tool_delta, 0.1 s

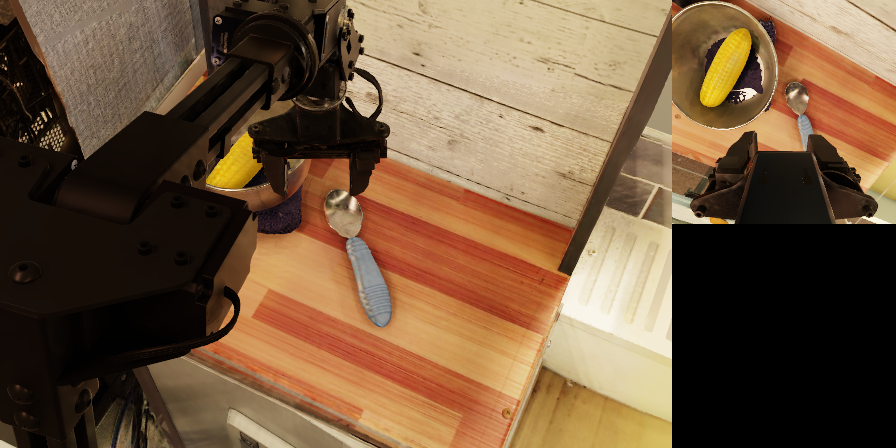R -12 518 379, 1 100 1, 100 -1 0, 47. Camera 615, 0 84 54, 100 0 0

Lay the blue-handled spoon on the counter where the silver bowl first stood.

R486517508500501492501
